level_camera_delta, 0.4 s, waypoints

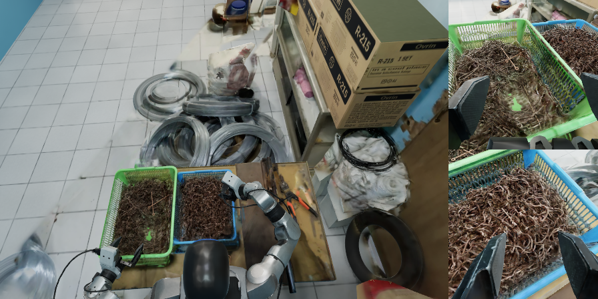R -31 943 458, -72 61 34, 44 2 90, 47. L -348 906 243, 31 28 91, 95 -6 -30, 82. Camera 1057, -2 82 57, 100 3 0

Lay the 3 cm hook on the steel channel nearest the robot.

R439509525496491487492
